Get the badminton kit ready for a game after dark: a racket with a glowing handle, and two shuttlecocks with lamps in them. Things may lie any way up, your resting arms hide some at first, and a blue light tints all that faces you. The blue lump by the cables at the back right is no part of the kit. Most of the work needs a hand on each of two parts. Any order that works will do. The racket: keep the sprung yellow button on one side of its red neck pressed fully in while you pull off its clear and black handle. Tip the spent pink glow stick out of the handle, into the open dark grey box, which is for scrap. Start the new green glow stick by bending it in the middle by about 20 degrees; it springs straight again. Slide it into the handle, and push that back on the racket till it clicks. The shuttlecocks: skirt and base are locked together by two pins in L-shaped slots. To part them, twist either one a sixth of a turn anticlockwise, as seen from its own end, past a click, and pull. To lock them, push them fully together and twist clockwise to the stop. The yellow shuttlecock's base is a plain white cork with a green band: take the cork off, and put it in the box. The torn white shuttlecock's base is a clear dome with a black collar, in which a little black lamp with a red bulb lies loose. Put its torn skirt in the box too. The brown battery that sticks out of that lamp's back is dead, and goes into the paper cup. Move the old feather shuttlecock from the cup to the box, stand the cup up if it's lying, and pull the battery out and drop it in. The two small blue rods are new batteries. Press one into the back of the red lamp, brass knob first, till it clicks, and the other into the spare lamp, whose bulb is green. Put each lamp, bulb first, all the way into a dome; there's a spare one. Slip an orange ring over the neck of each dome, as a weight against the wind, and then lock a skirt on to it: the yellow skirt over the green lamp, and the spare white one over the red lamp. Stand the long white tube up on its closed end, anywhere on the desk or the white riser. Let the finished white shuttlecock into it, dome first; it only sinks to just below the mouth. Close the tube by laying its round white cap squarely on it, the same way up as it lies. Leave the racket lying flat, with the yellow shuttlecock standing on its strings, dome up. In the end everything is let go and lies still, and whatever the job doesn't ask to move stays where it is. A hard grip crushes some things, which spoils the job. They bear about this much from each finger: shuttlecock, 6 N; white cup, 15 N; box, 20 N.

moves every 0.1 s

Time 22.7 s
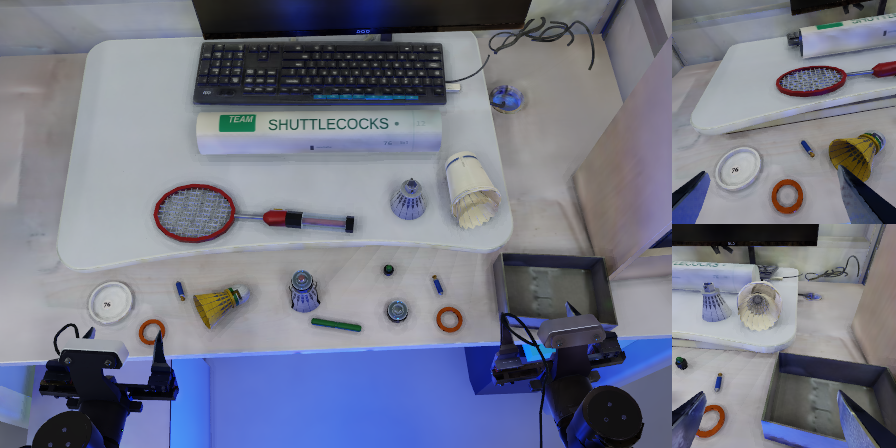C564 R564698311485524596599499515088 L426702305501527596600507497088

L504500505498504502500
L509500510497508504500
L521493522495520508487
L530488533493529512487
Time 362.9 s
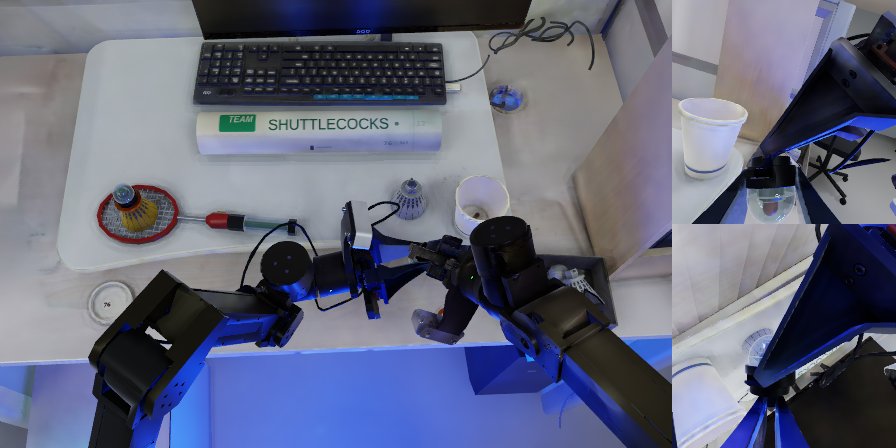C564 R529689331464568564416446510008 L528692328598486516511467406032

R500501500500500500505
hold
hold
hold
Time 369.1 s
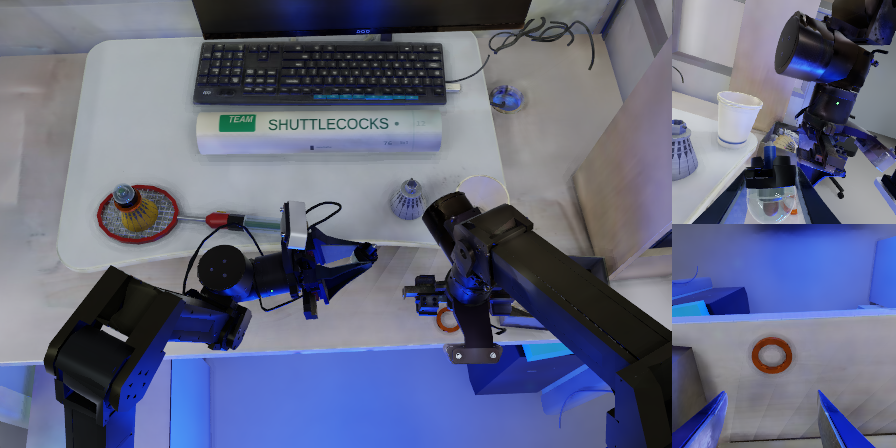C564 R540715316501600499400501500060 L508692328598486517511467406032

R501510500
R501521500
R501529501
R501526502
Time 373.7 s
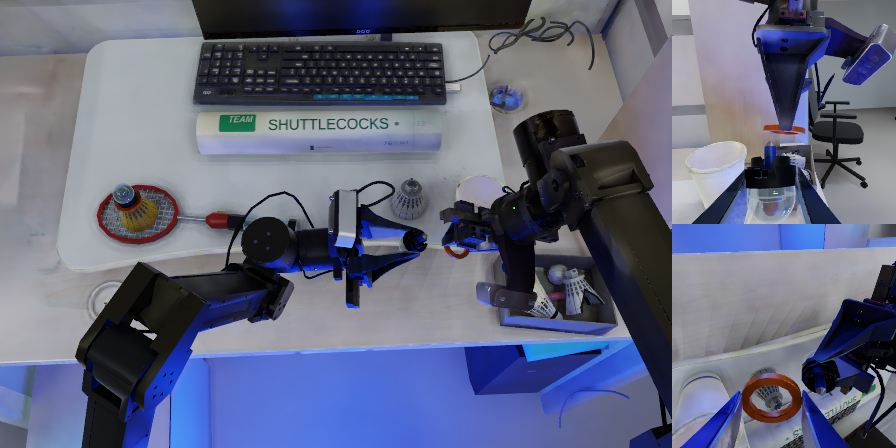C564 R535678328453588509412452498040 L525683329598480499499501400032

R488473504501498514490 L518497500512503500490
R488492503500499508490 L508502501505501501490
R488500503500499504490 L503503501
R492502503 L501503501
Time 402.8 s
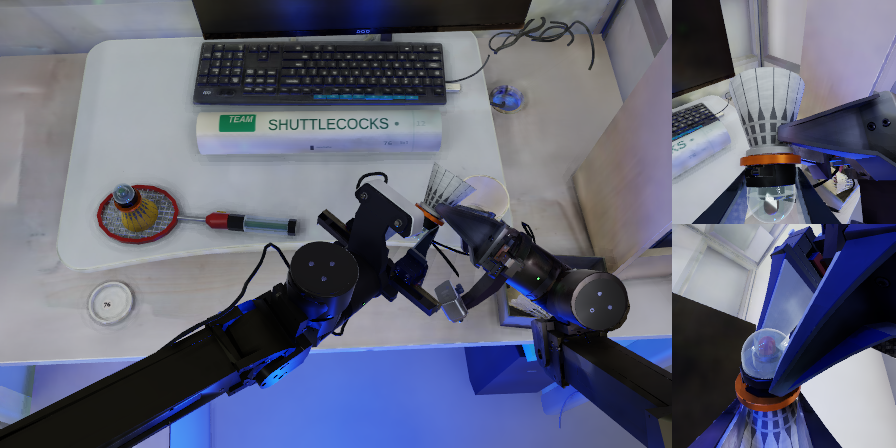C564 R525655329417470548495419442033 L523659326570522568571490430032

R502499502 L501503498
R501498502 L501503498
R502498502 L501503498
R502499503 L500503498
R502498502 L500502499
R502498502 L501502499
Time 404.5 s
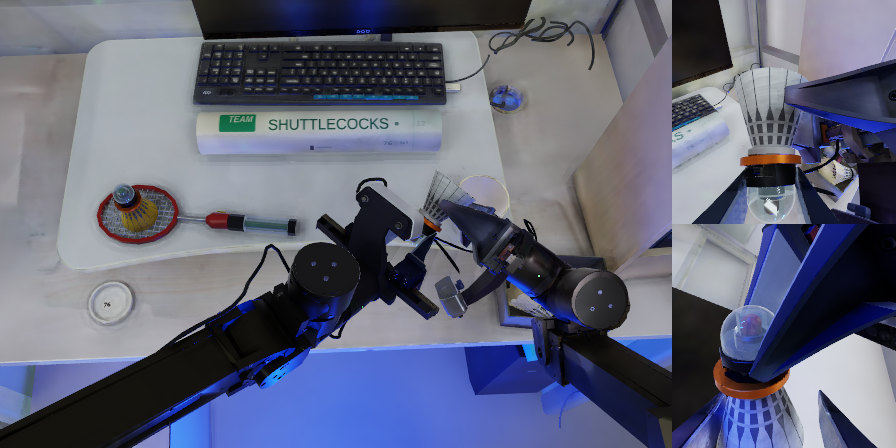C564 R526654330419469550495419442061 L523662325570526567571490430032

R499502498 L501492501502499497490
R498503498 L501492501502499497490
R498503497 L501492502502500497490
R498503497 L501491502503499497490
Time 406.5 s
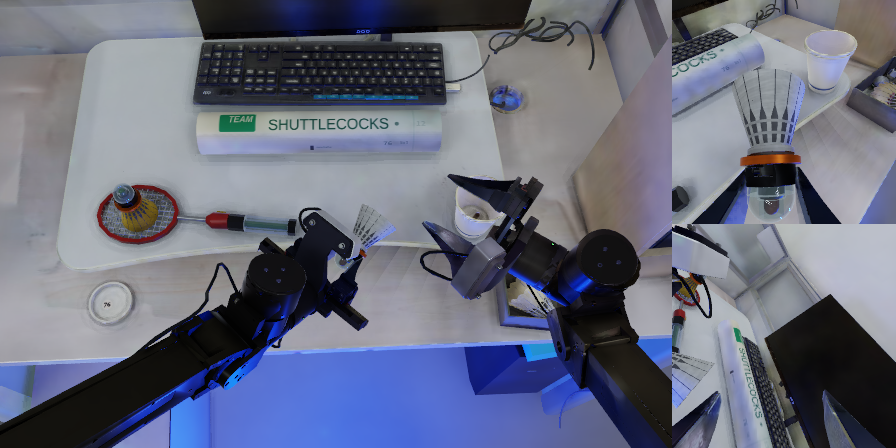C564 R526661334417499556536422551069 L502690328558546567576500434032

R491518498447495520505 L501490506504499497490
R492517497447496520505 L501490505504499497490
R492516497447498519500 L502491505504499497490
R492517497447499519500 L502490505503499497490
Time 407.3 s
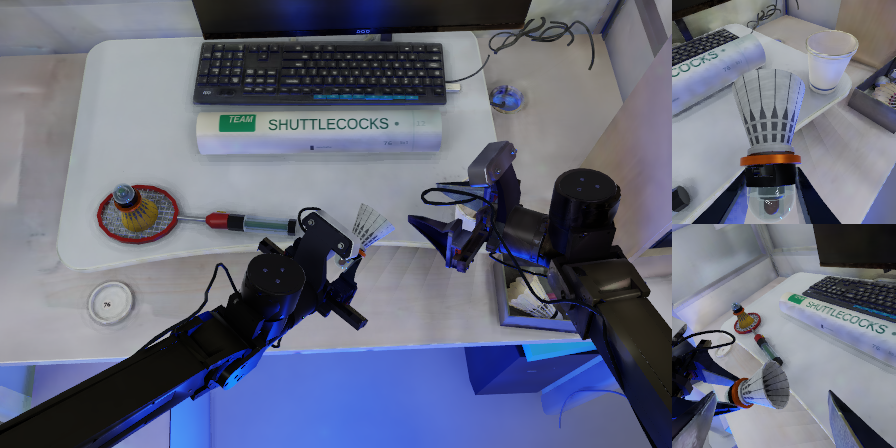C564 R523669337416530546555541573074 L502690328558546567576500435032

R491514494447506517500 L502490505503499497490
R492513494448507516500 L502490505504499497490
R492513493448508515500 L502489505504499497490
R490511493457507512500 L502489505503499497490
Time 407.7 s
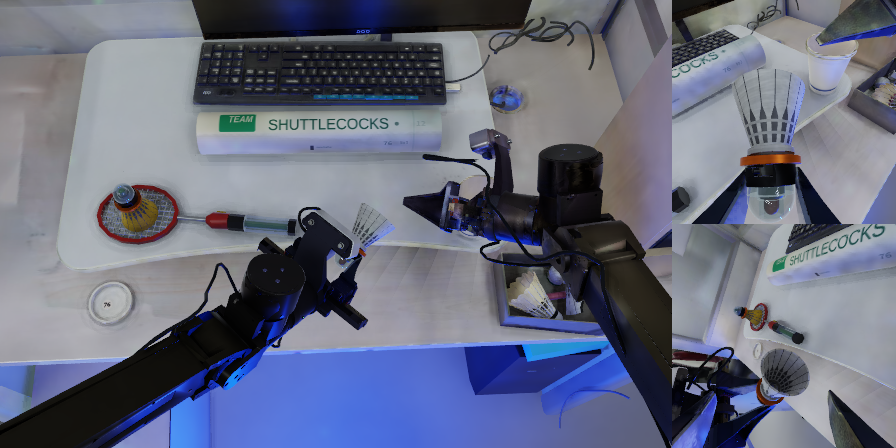C564 R522674338417542536552581525074 L502690328558545567576500435032

R488510493465505510500 L502490504503499497490
R486508495479502507500 L502490504503499498490
R486507496489499505500 L502490505503499498490
R490503496496498503500 L502490504503499497490
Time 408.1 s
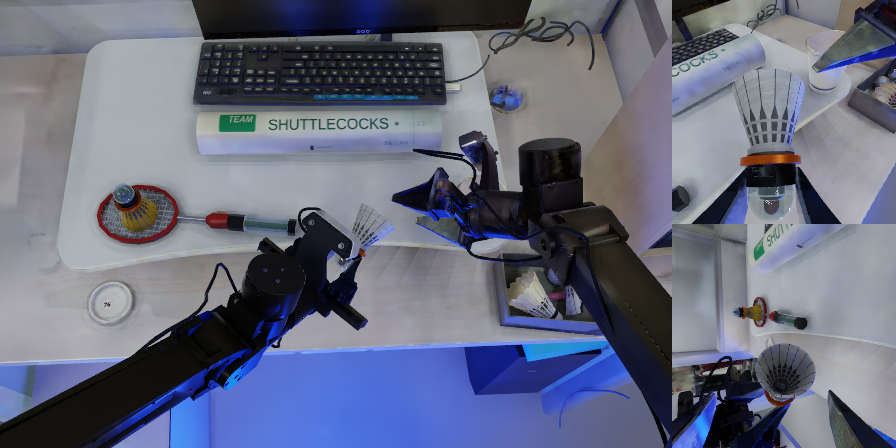C564 R519677338416546530548587502074 L502690328558546567576500435032

R494500496498498502500 L502490505504499497490
R496499495499497502500 L502490505504499497490
R496499495499497502500 L502490505503499497490
R496499494499497502500 L502490504503499498490
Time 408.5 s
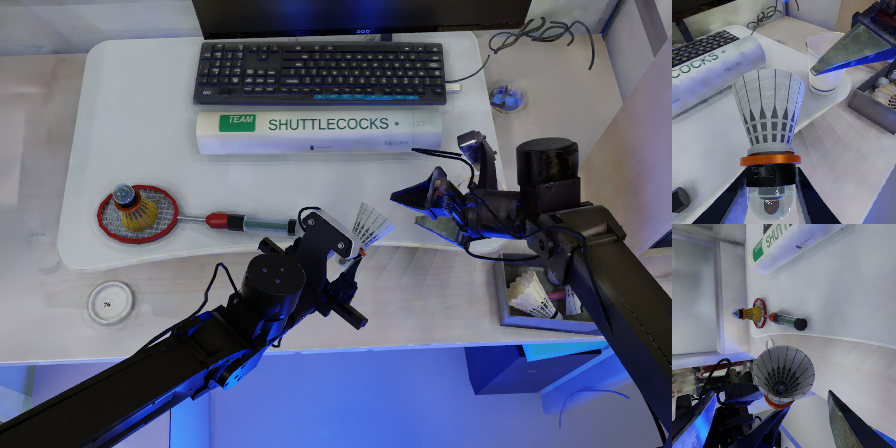C564 R518677338417546531548587501074 L502690328558545567576500435032

R496499494499497502500 L502491504503499498490
R496499495499497502500 L502491504503499498490
R496499495499496502500 L502490505503499497490
R496499494499497502500 L502490505503499497490
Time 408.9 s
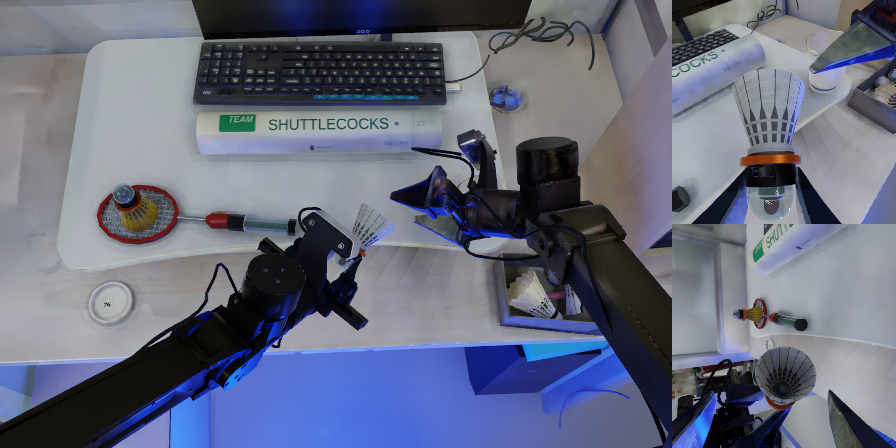C564 R518677339417546531548587501074 L502690328558546567576500435032

R496500494499496502500 L502490505503499497490
R496500494499496502500 L502490505503499497490
R496499493499496502500 L502490505503499497490
R495499493499496502500 L502491504503499498490
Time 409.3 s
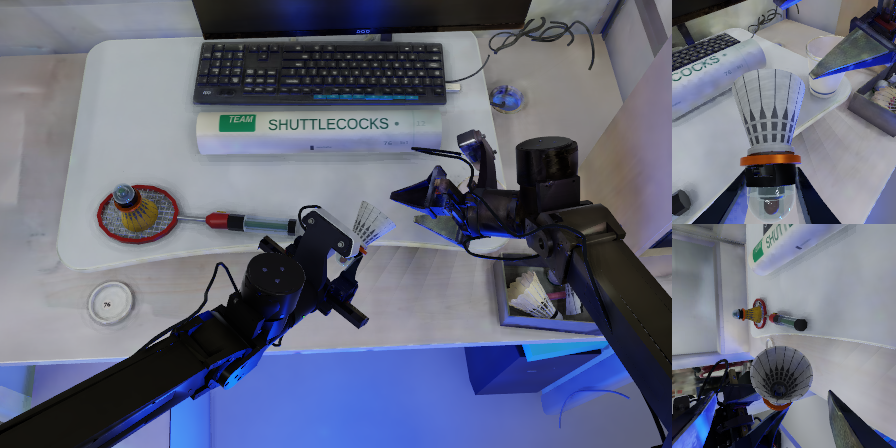C564 R518677339417546531548587501074 L502689329559544568576500435032

R495499493499496502500 L501494503
R496499493499497502500 L500497502
R496499493499497502500 L500498501
R496499494499497502500 L500498501
R496499494500496502500 L500498501
R496499493500496502500
R496499493500496502500
R496499493499496502500
R496499493499496502500
R496499493499497502500
R496499493499496502500
R496499494500497502500
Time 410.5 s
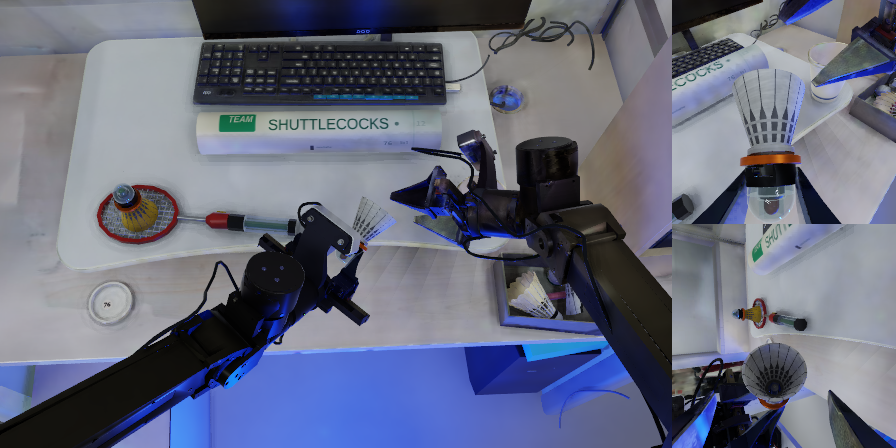C564 R518677339417546531549587501074 L502688329558543569576500435032

R496499494500497502500
R496499494499497502500
R496499493499496502500
R496499493499496502500
R496499493499496502500
R496499493499496502500
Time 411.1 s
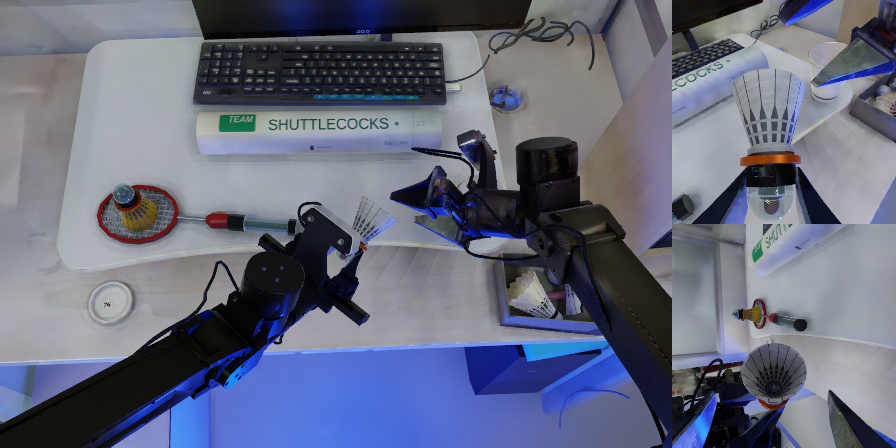C564 R518677339417546531549587501074 L502687329558542569576500435032

R495499493499496502500
R496499495500497502500
R497499495500497502500
R497499495500497502500
R497499495499498502500
R497499495500498502500
R497499495
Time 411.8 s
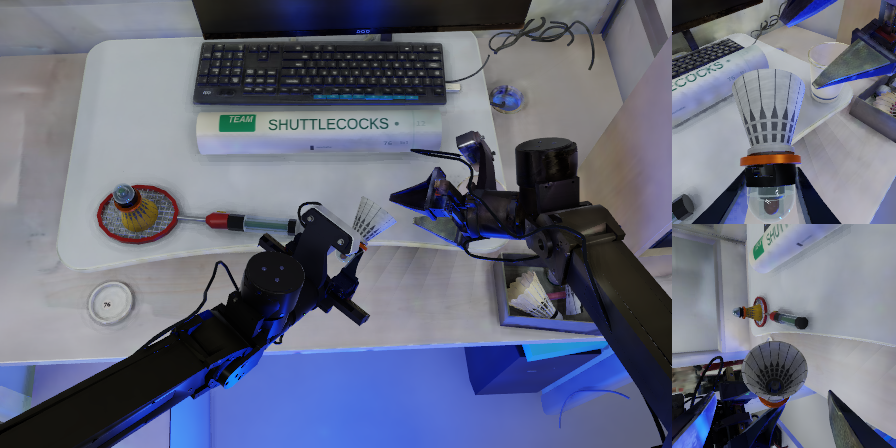C564 R518677338416546530548588501074 L502687329558542569576500435032

R497499496500498502500
R497499496
R497499495499497501500
R497499495499497501500
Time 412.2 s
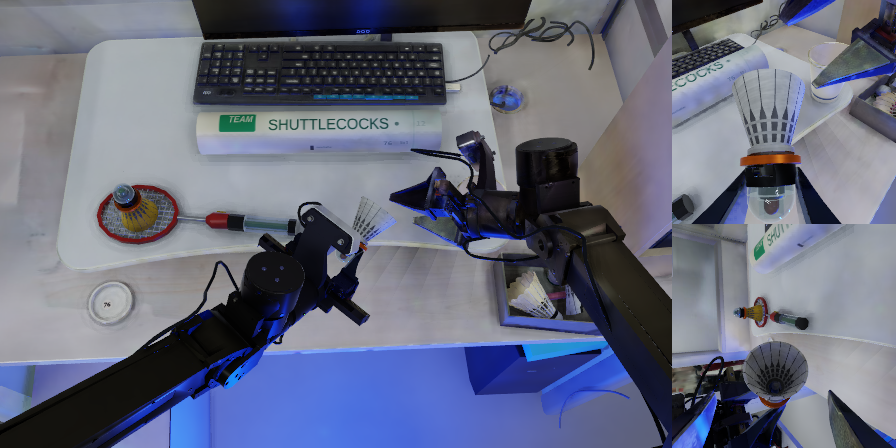C564 R518677338416545530548588501074 L502687329558542569576500435032

R497499495499497501500
R497500496
R497500496
R493502496499498502500
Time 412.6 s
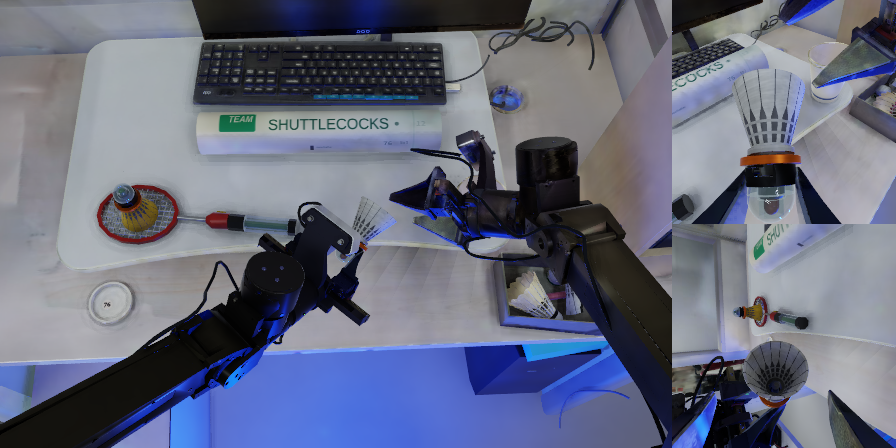C564 R518677338416546530548588501074 L502687329558542569576500435032

R490504497498497503500
R484509500498497503500
R480513501497498503500
R481511500497498503500
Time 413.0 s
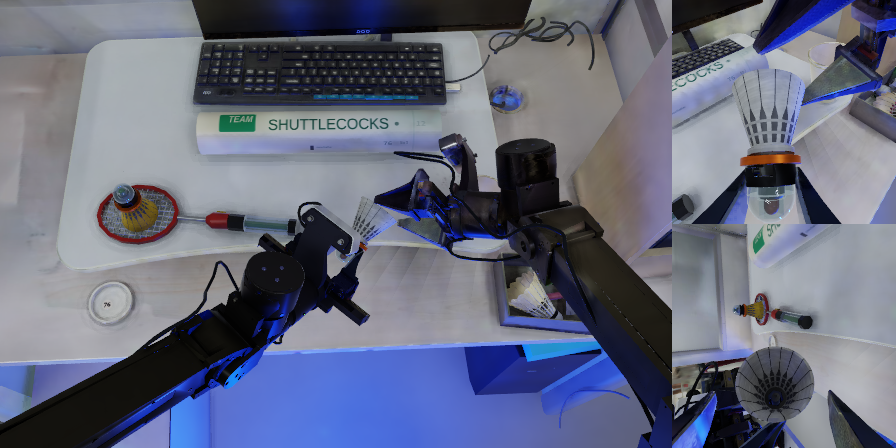C564 R512680339415544527546589500074 L502687329558542569576500435032

R486508501498499502500
R489505500
R491505500
R494504498
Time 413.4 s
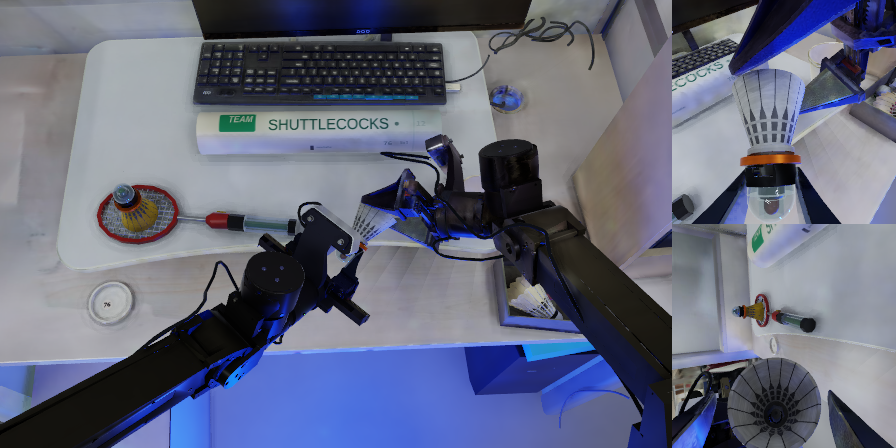C564 R509682340414544527546589499074 L502687330558542569576500435032

R497503498
R498501497
R498501496
R498501497
R498502497
R498501496
R498501496
R498501497
R498502496
R498501496
R498501497
R498501497
R498501496
R498501496
R498502496
R497503496
R497502496
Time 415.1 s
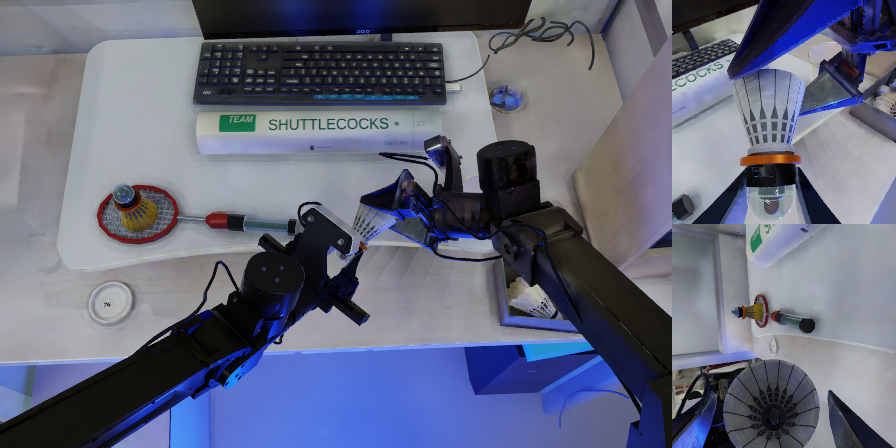C564 R509682340415544527546589499074 L502687330558542569576500435032

R497502496
R498502496
R498501496
R498501496
R498501496
R498501496
R498501496
R498501497
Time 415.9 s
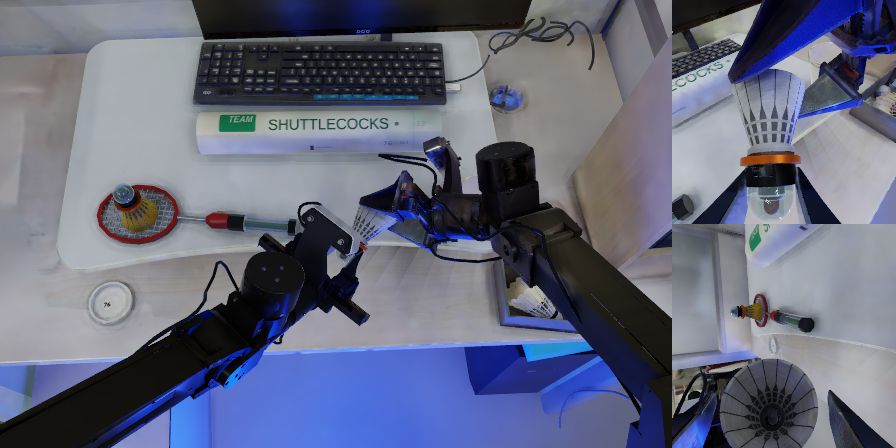C564 R509683340415544527546589499074 L502687330558542569576500435032

R498500497
R499500497
R499500498
R498499498
R498499498
R499499498
R499499498
R499499498
R499499498
R498499498
R499499498
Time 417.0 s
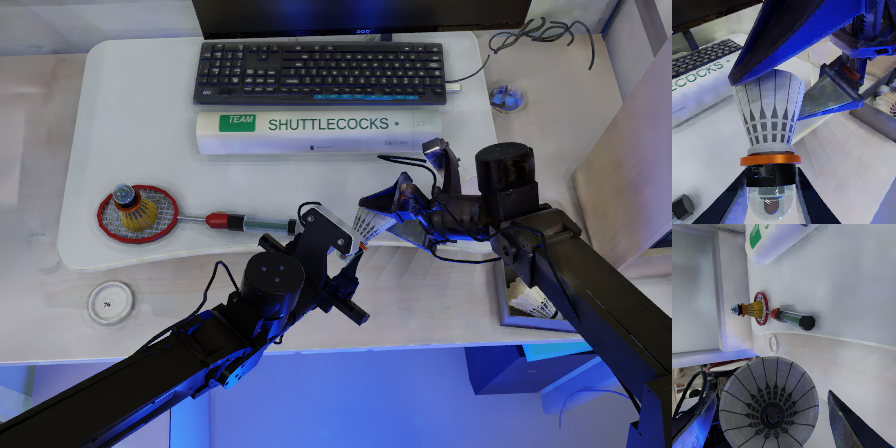C564 R508683339414544526545589499074 L502687330558542569576500435032

hold
R500499500
R500499501
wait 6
R500500500500499500460
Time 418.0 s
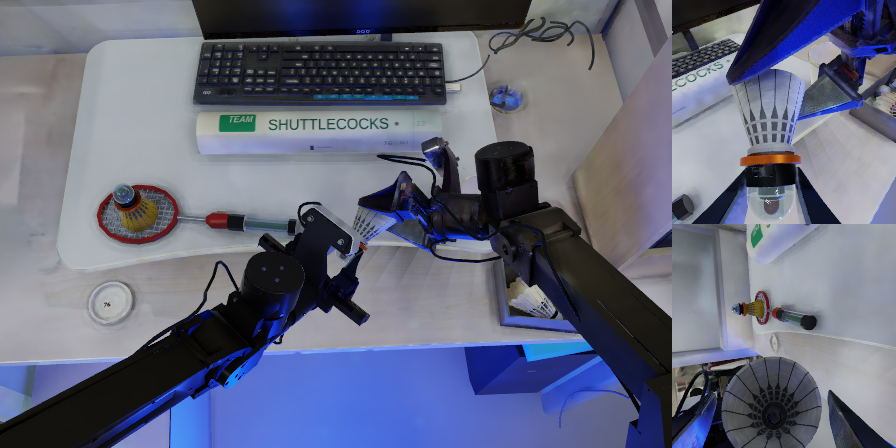C564 R508682339414544526545589499068 L502687330558542569576500435032

R500500500500499500460
R500500499500500500460
R500500499500500500460
R500500500500500500460
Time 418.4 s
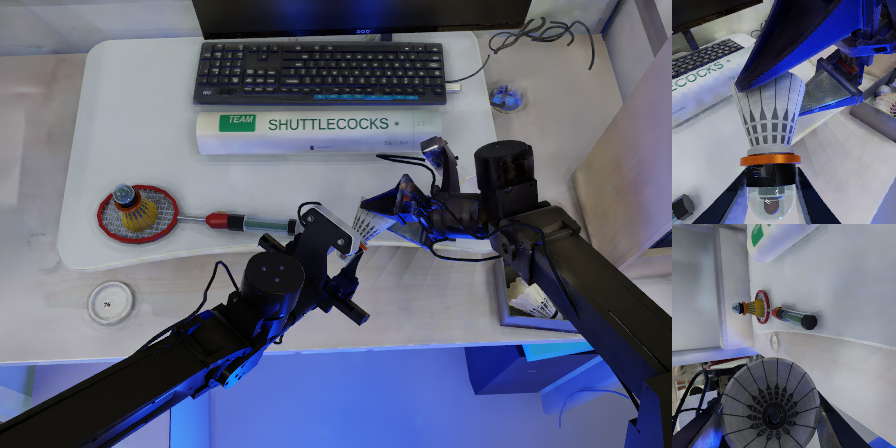C564 R508682339414544525545589500057 L502687330558542569576500435032

R500500500500500500460
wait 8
L500500500500501500520
L500500500500501500520
L500500500500500500516
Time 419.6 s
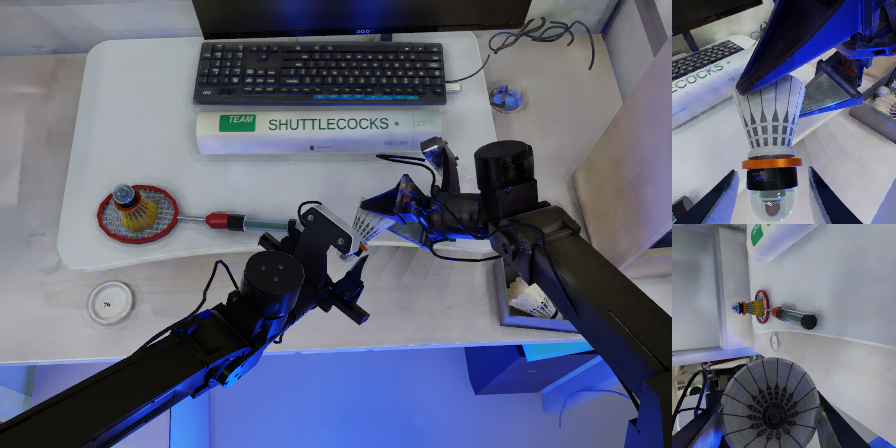C564 R508682339414544525545589500057 L502687330559542569576500435049

hold
hold
L500502499
L500502499
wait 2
L495499495
L491496491
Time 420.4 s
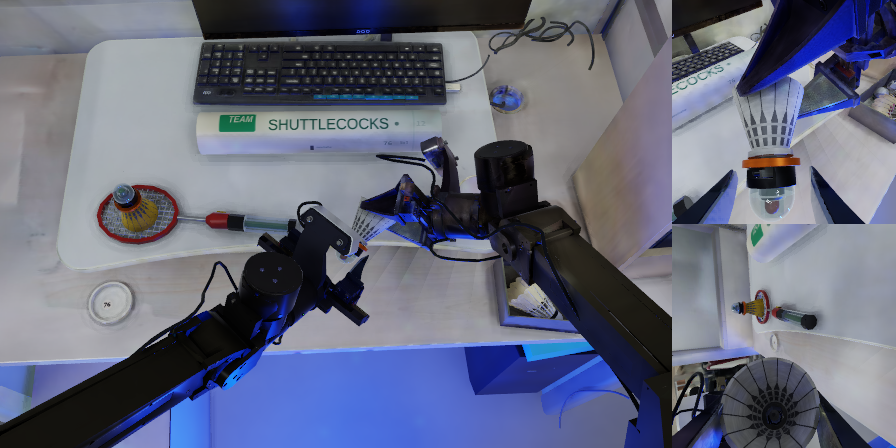C564 R508682339414544525545589500057 L502686329559541569576500435050

L482492485498498499500
L475491481497497499500
L468491504490485489512
L466492530483474479512
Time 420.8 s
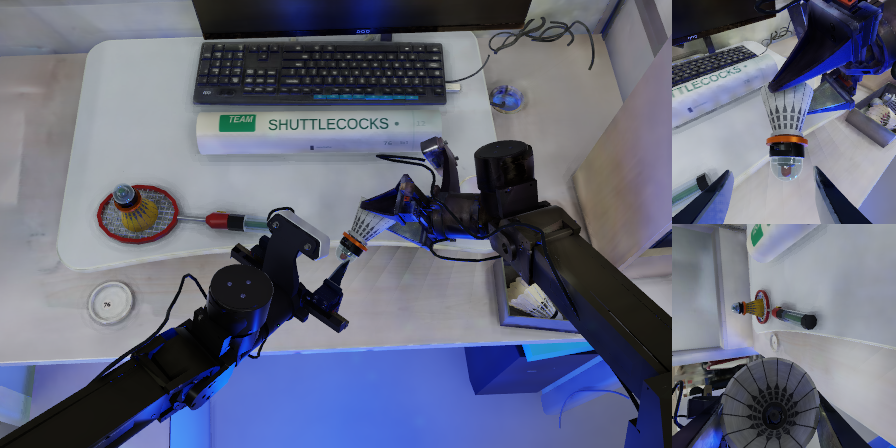C564 R508682339414544525545589500057 L495680325558539572579494440056

L465496547478465473517
L469496551477462470512
L477503551477462468517
L482509550477461468512
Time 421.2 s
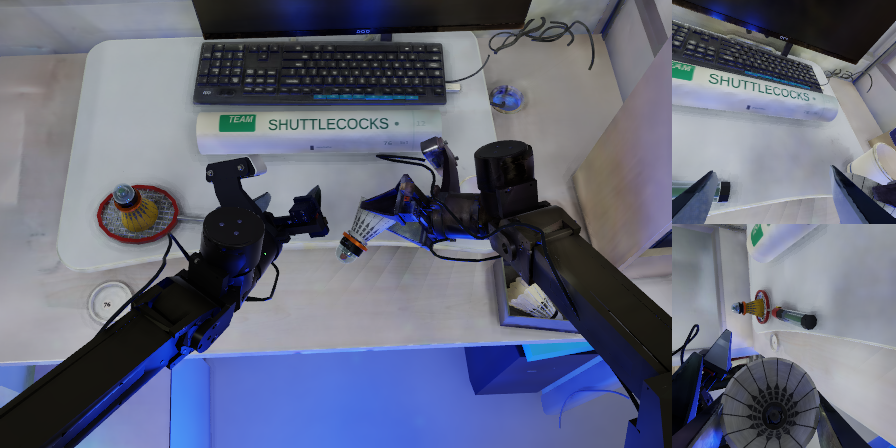C564 R508682339414544525545589500057 L482677347531542585585448494080

L492518549476461468510
L498523548476461467505
L507532547477461467500
L511537546477461468500
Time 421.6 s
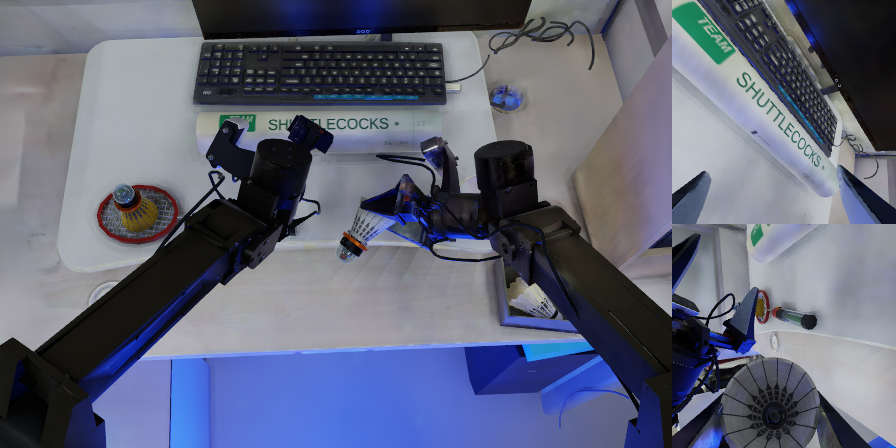C564 R508682339414544525545589500057 L483683365512553584553425540087

L514537539479465472500
L513535532480468476500
L508527520485477484500
L502521510489484490500
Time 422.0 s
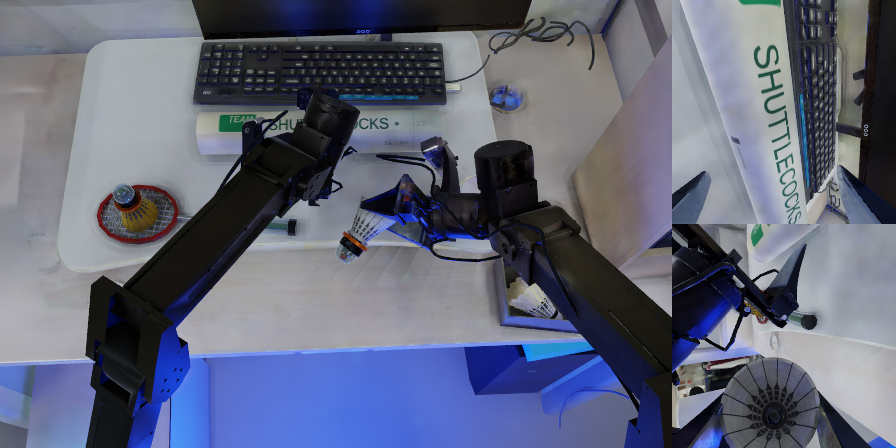C564 R508682339414544525545589500057 L490695381501569573505427569087

L497512503494491496500
L496506499497496499500
L496504498
L496504498
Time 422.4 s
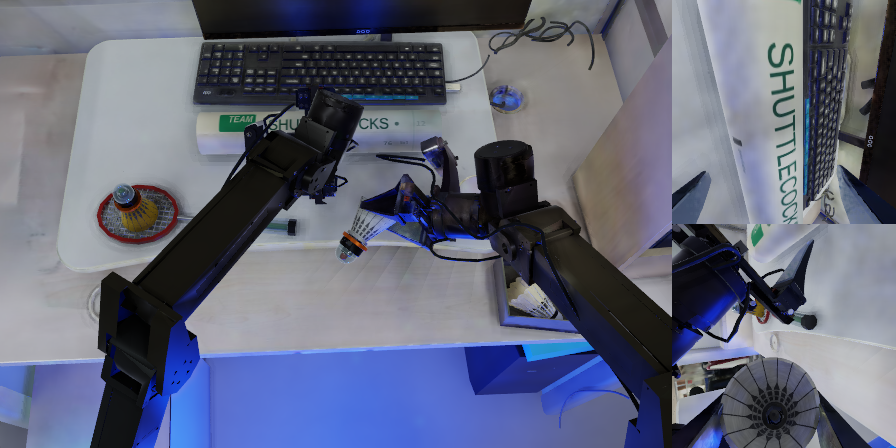C564 R508682339414544525545589500057 L491696382500570571499429570087

L496504498
L496504498
L496504498
L496504498
L496503499
L497502499
L497502499
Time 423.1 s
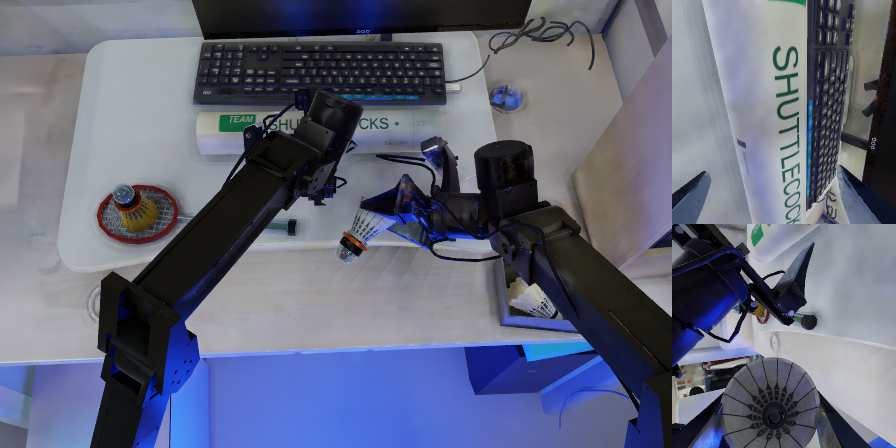C564 R508682339414544525545589500057 L490696381499571570499430571087

L497501500
L498501500
L498501500
L498501499
L498501500
L498501500
L498501500
L498501500
L498501500
L498501500
L498504504
L498508508
L499515516500499501500
L501520522500499500500
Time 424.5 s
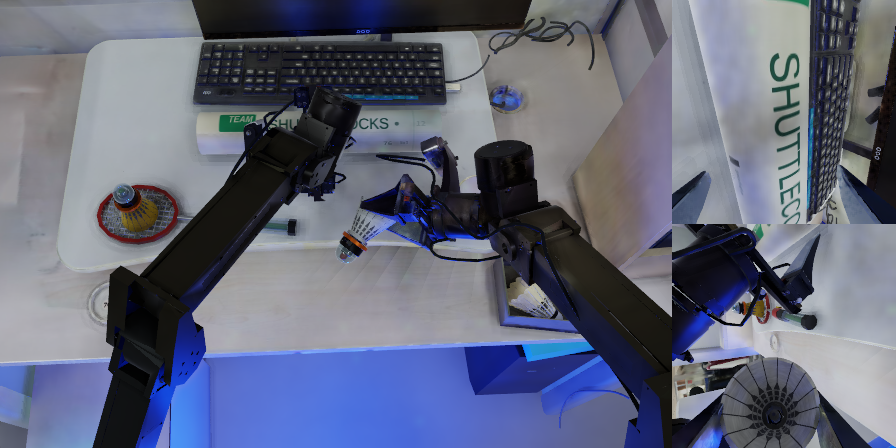C564 R508682339414544525545589500057 L490700386497571570498430571087

L501518519
L501515515
L502508510
L502506507
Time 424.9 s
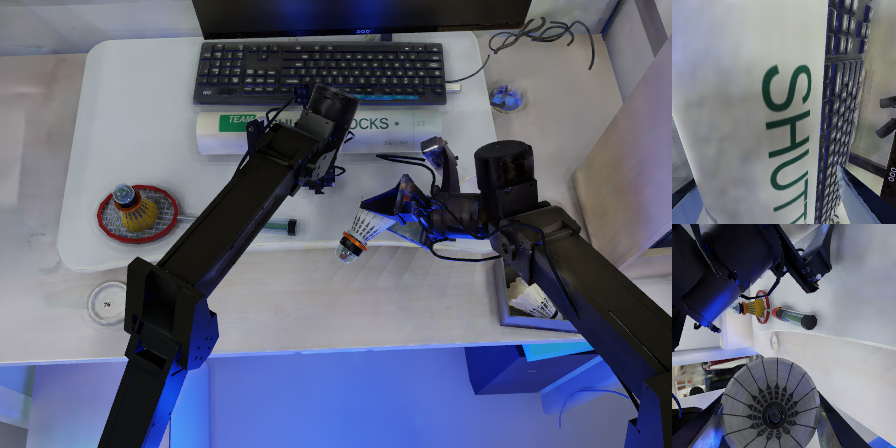C564 R508682339414544525545589500057 L489706391497571570497430571087

L502504504
L502502501
L502501500
L502501500
L502501499
L502501499
L502501499
L502501499
L502501499
L502501499
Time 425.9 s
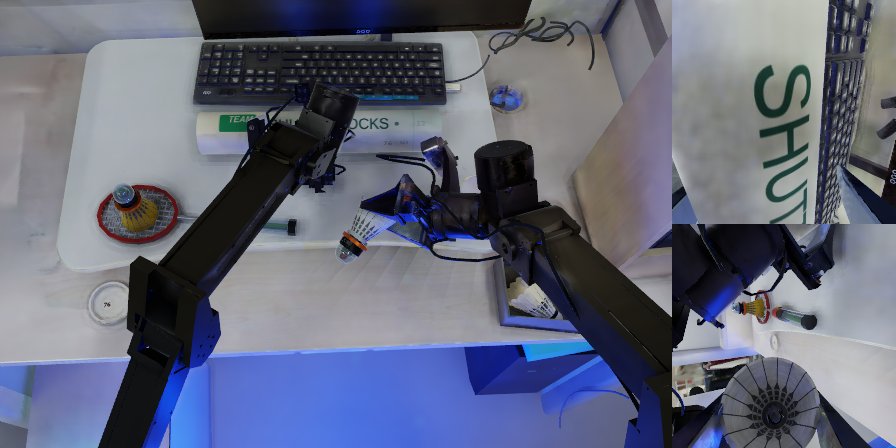C564 R508682339414544525545589500057 L489706392497571570497430571087

hold
hold
L501501500500500501460
L501501500500500501460
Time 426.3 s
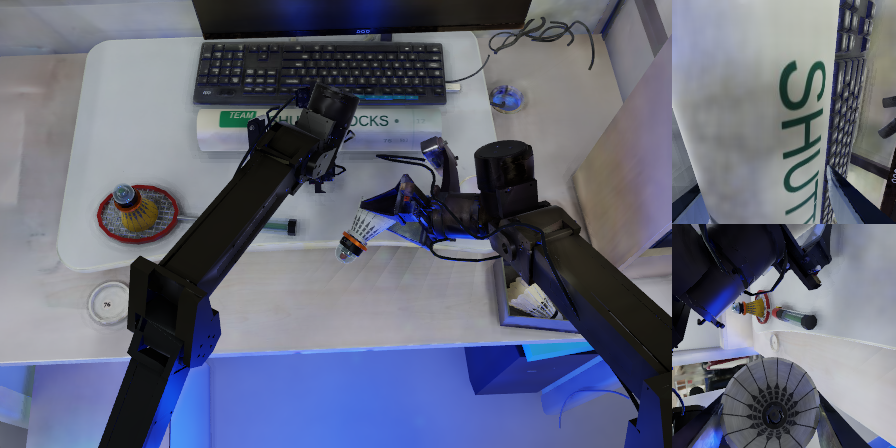C564 R508682339414544525545589500057 L489706392497571570498430571070

L501500500500500500460
L500500499500500500460
L500500499500500500460
L501499500500500500460
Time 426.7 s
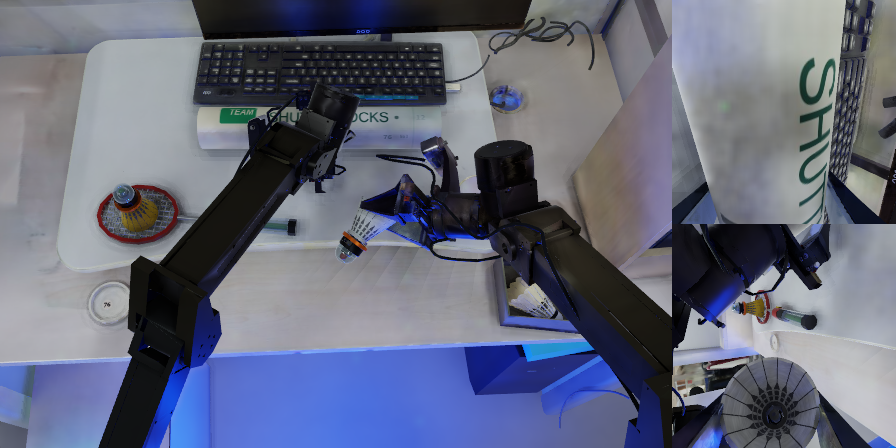C564 R508682339414544525545589500057 L489706392497571570498430571066

L501500500
hold
hold
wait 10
L500493499
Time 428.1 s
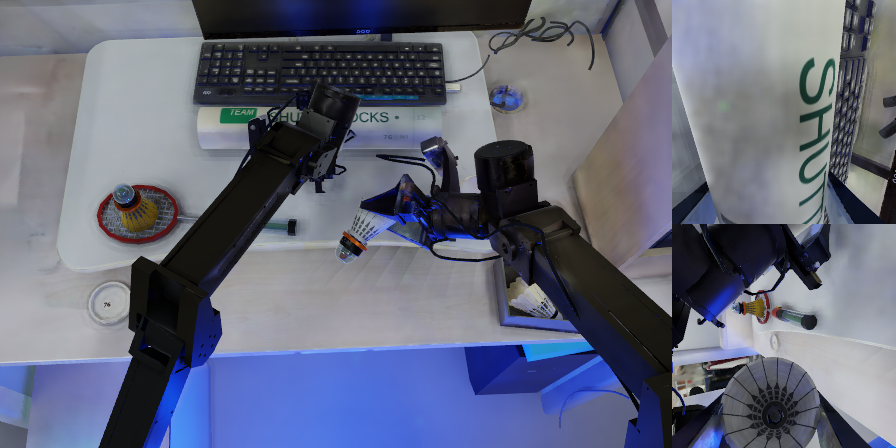C564 R508682339414544525545589500057 L489706392497572570498430571066

L500486499
L497473493506506502490
L494463487513511504490
L494450476526522508490
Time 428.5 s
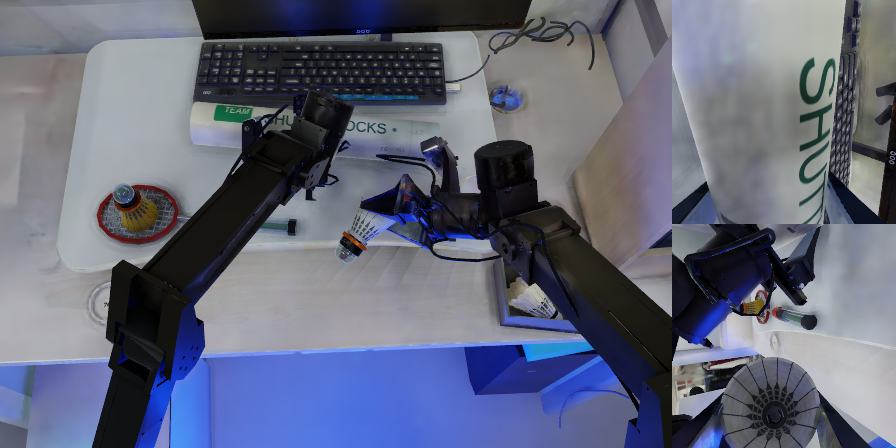C564 R508682339414544525545589500057 L487701385500568573510427567066

L496441468537532510490
R502494497502499499490 L500441463543537511490
R503488495505499497490 L502443463545538512490
R507473488512497493490 L505448461545538512490
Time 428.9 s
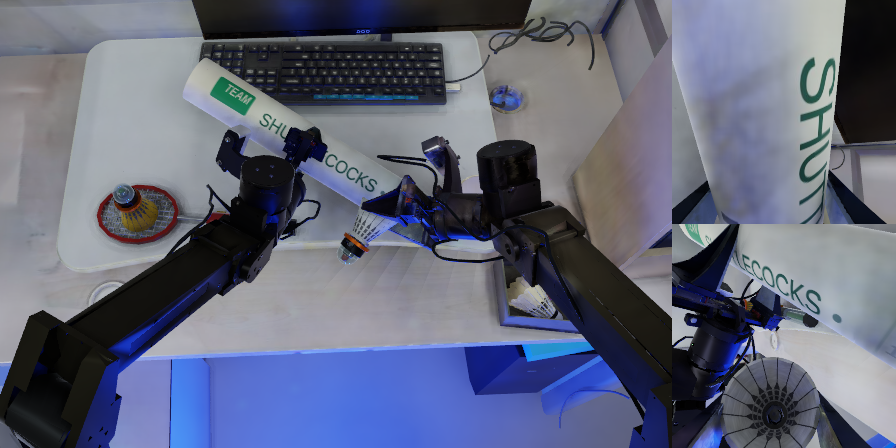C564 R509680338414544526547588504057 L487687369532534589543412518066

R512460484517496489490 L508451458545538513490
R516448478523494485490 L516457454544538513490
R518443474526493483490 L521462450544538513490
R520442472527493481490 L526470447544538513490
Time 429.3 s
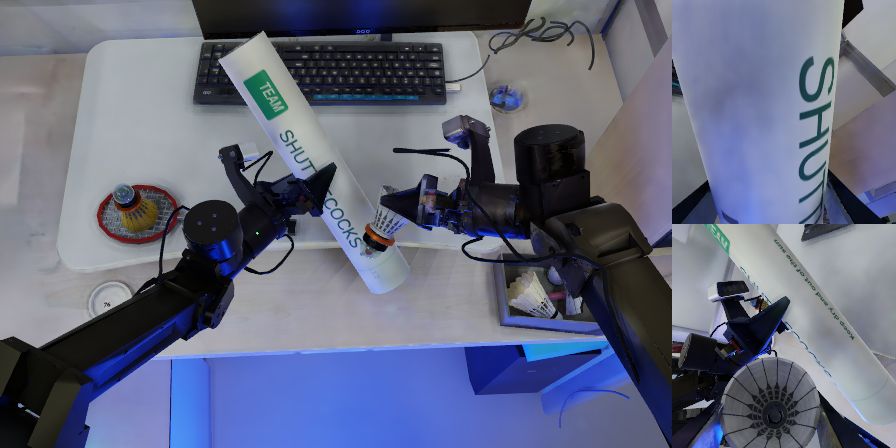C564 R515657331419548534558574533057 L494676352570503571550427453066

R520443472527493480490 L529476446544538513490
R520444472526493480490 L534482444544538513490
R520444472526493480490 L536490444543538513490
R520444472527493480490 L536496448540535512490
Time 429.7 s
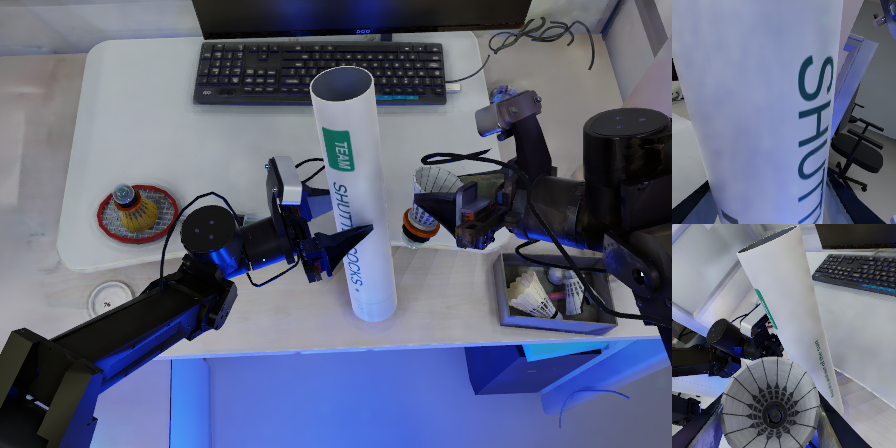C564 R522632321426549546566543562057 L507672333596493527523470408066

R520444472527493480490 L533500453536531511490
R518452476523494482490 L520512470524520507490
R515461480519495484490 L509521485513510504490
R511478488512497487490 L501520496506503501490
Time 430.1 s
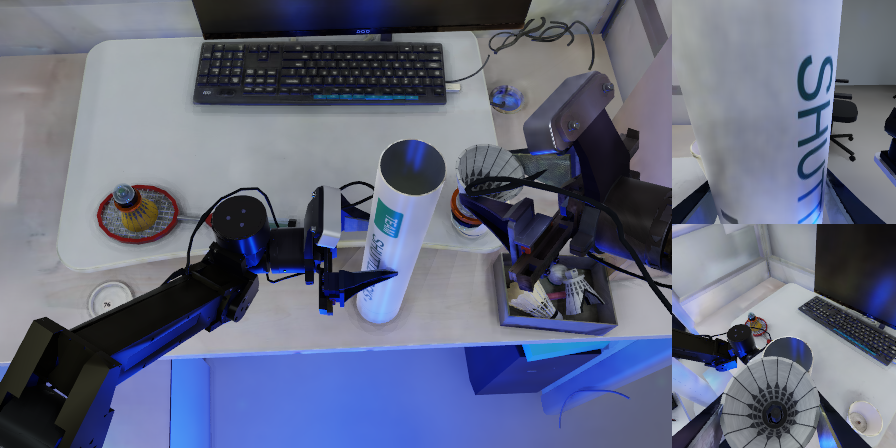C564 R528610312430545555565509575057 L515677324600499502502495400066

R508488493507498491490 L500513498504502500490
R504498498503500494490 L499504498503501499490
R502504501500500497490 L498499498503501499490
R502504502 L498499499
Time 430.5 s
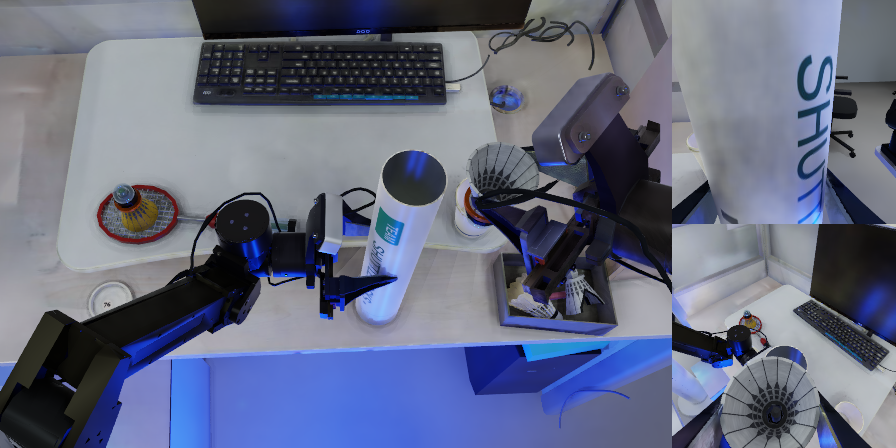C564 R529608310431546556564502577057 L515679323600499501501496400066

R501503501 L499499499
R500503501 L499498499
R500503501 L498499499
R501502502 L498499499
R501502502 L499498499
R500502501 L499498499
